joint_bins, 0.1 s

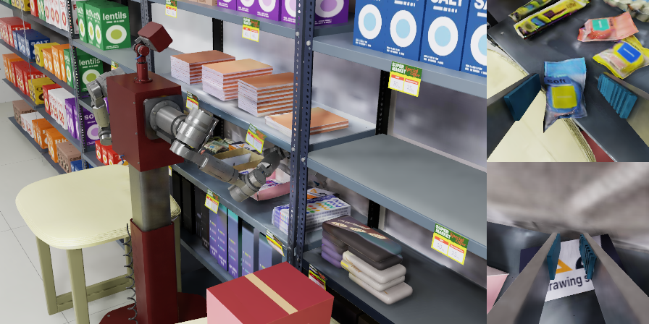R joints 145 -85 35 53 20 -49 -146, 650 -240 64, 71 15 -69, 21 -98 0, 24. L joints 70 60 116 113 3 -101 113, 335 443 19, 49 45 -75, 68 -73 0, 74. Camera -848 -1966 1091, 50 78 -38, 84 -54 0

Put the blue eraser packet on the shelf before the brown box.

128 128 128 128 128 128 128 82 128 128 128 128 128 128 128 238
